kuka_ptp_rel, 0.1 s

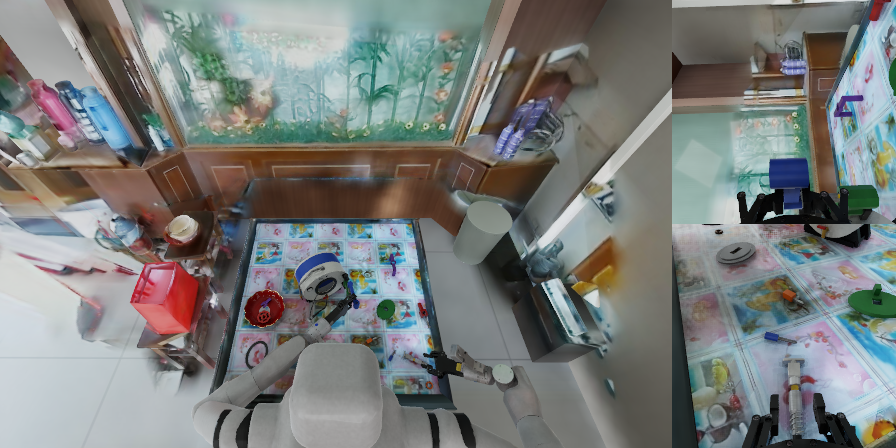R joints -45 63 12 -90 37 -23 59, 260 -324 49, 33 80 -49, 93 -37 1, 33. L joints -14 33 51 -110 60 10 -2, 439 -48 182, 72 -70 0, 0 0 -100, 16. Camera -72 14 1237, 64 0 -77, 2 -100 1

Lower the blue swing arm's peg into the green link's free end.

R: GRIP(32.8)
L: PTP_REL {A1 0.06, A2 -0.08, A3 0.09, A4 0.32, A5 0.07, A6 -0.07, A7 0.30}
L: GRIP(0.0)
